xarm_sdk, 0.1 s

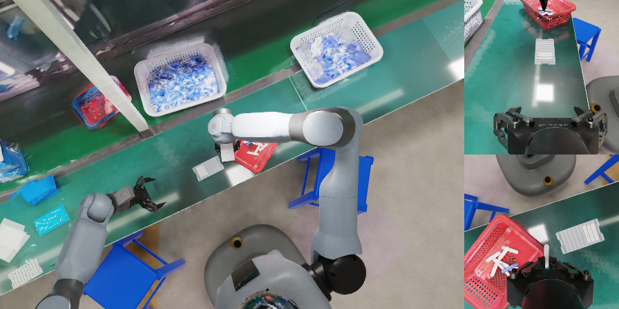R 474 -188 95, -3 -2 -100, 45 89 -3, 8. L 499 123 50, -5 -57 -82, -100 9 0, 103. Camera 229 -44 1303, 19 -12 -98, -55 -84 0
right.set_servo_cartesian([473.7, -188.1, 95.4, -178.1, -1.1, 153.1])
right.set_gripper_position(64)
left.set_servo_cartesian([499.3, 122.6, 49.7, -179.7, -35.0, -95.4])
left.set_gripper_position(850)

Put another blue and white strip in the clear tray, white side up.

right.set_servo_cartesian([472.8, -172.3, 90.5, -179.6, -0.7, 168.8])
right.set_gripper_position(17)
left.set_servo_cartesian([499.3, 122.7, 49.5, -179.7, -35.1, -95.4])
